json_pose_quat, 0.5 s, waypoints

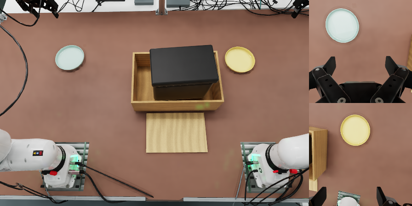R 522 -557 425, -23 6 -97, 16 -98 -10, 89. L 595 516 374, -1 -7 -100, -8 -99 7, 89. Camera -42 28 1025, 32 2 -95, -1 -100 -2
{"right": {"position": [0.522, -0.557, 0.425], "rotation": [0.039, -0.989, -0.086, 0.114], "gripper": 0.089}, "left": {"position": [0.595, 0.516, 0.374], "rotation": [0.034, 0.999, -0.041, -0.006], "gripper": 0.089}}

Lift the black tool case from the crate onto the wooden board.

{"right": {"position": [0.495, -0.521, 0.400], "rotation": [0.104, -0.968, -0.216, 0.068], "gripper": 0.076}, "left": {"position": [0.548, 0.457, 0.361], "rotation": [0.095, 0.981, -0.167, 0.032], "gripper": 0.075}}
